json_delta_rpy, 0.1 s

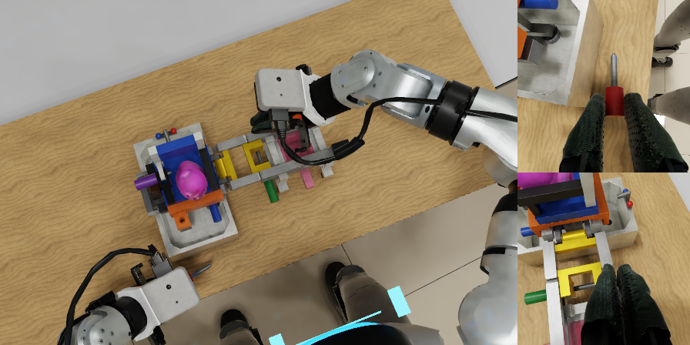R 345 -30 147, 19 73 -65, 96 -27 -2, 0. L 200 144 80, 26 -58 -77, -96 -11 -25, 13. Camera 85 78 951, 24 -10 -97, -38 -92 0

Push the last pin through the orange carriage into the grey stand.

{"left": {"position": {"x": 1.8, "y": -0.5, "z": 4.2}, "rotation": {"roll": 0.8, "pitch": -3.3, "yaw": -2.3}, "grip": 0.00}}
